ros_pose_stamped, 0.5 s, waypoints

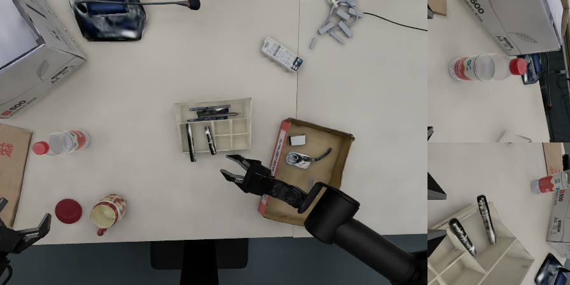R 333 -83 116, 25 74 -62, 92 -38 -8, 36. L 251 441 200, 74 -28 -61, -36 -93 -1, 107. Camera 498 -3 877, -13 -4 -99, 2 -100 4
right_pose: {position: {x: 0.3334, y: -0.0825, z: 0.1161}, orientation: {x: -0.757, y: -0.486, z: -0.340, w: 0.273}}
right_gripper: {position: 0.0365}
left_pose: {position: {x: 0.2512, y: 0.4406, z: 0.2004}, orientation: {x: 0.881, y: -0.165, z: 0.437, w: 0.077}}
left_gripper: {position: 0.1066}

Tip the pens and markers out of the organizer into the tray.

right_pose: {position: {x: 0.4601, y: -0.0524, z: 0.1388}, orientation: {x: -0.623, y: -0.647, z: -0.307, w: 0.315}}
right_gripper: {position: 0.0360}
